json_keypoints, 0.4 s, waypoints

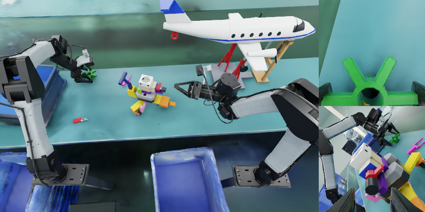R 319 -72 169, 27 96 -1, 63 -19 -76, 38. L 493 381 29, 15 -48 -87, -95 -31 0, 84. Camera -85 -3 714, 49 1 -87, 1 -100 -1
{"right": {"points": [286.4, -187.6, 169.7, 300.9, -66.8, 190.7, 337.5, -77.6, 146.7]}, "left": {"points": [475.3, 438.6, 133.1, 444.1, 365.4, 29.4, 542.6, 397.3, 29.0]}}

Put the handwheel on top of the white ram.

{"right": {"points": [286.4, -187.6, 169.6, 300.6, -66.7, 190.9, 337.7, -77.6, 146.1]}, "left": {"points": [475.4, 438.7, 136.6, 451.7, 368.7, 32.0, 536.9, 396.3, 32.6]}}
